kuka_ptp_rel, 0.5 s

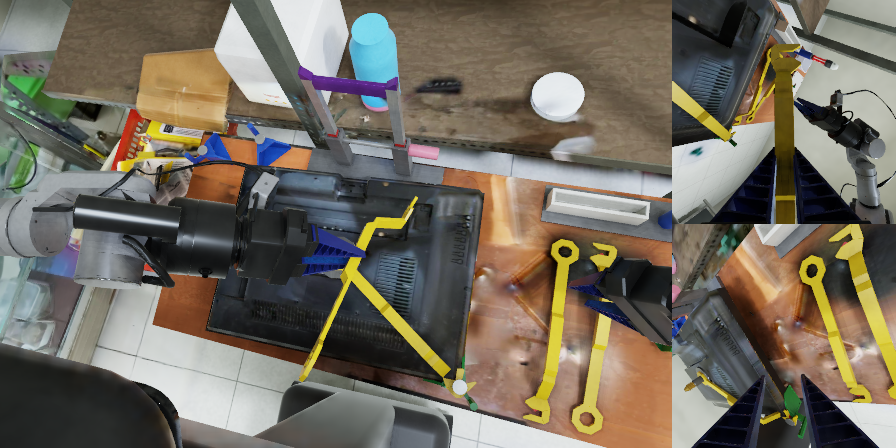R joints -8 -97 32 -96 -133 49 -80, 281 -367 176, 20 47 -86, -46 -73 -51, 38. L joints -54 64 -65 -132 65 25 -21, 269 -66 285, 15 -84 -52, 46 -41 79, 18. Camera 179 -173 854, 22 23 -95, 18 -96 -20

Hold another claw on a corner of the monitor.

R: PTP_REL {A1 -0.30, A2 1.32, A3 -1.35, A4 4.38, A5 11.89, A6 1.02, A7 -2.75}
R: GRIP(38.9)
L: PTP_REL {A1 -9.58, A2 0.22, A3 -0.99, A4 1.78, A5 9.12, A6 7.45, A7 11.51}
L: GRIP(0.0)
